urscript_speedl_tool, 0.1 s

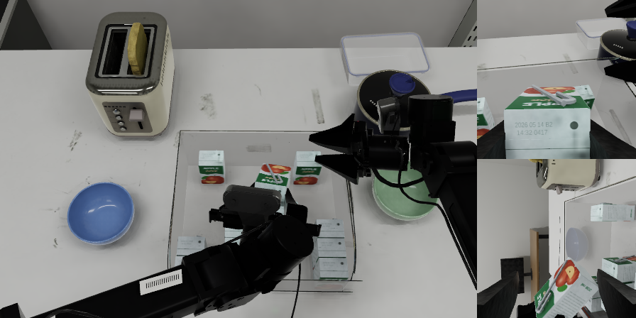R 129 662 399, -93 28 23, 29 96 1, 70. L 45 681 330, 19 40 90, 98 -4 -19, 50. Camera 898, -1 87 50, 100 1 0

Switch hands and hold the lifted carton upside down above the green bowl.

speedl(in_tool([0.005, -0.038, 0.021, 0.26, -0.13, 0.06]), a=5) # right
rq_move(51) # right
speedl(in_tool([0.047, -0.016, 0.041, 0.12, 0.63, 0.11]), a=5) # left
rq_move(141) # left
